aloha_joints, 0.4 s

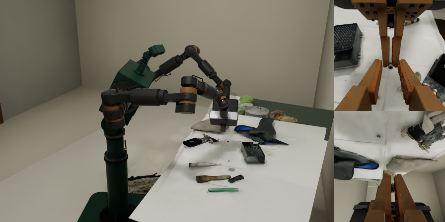R joints 35 74 150 79 145 -27 -58, 625 -54 118, 8 72 -69, -99 10 -1, 3. L joints -63 95 73 -77 -56 -55 -60, 628 -31 128, -8 -81 -58, -99 10 0, 17. Base. Head -14 62. Camera 482 -1759 820, -9 93 -34, 100 10 0
[-1.103, 1.658, 1.282, -1.352, -0.976, -0.967, -1.054, 0.23, 0.609, 1.298, 2.617, 1.378, 2.534, -0.469, -1.010, 0.04, 0.000, 0.000, 0.000, -0.245, 1.081]

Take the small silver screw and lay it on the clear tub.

[-1.103, 1.658, 1.282, -1.352, -0.976, -0.967, -1.054, 0.07, 0.609, 1.298, 2.617, 1.378, 2.534, -0.469, -1.010, 0.00, 0.000, 0.000, 0.000, -0.245, 1.082]
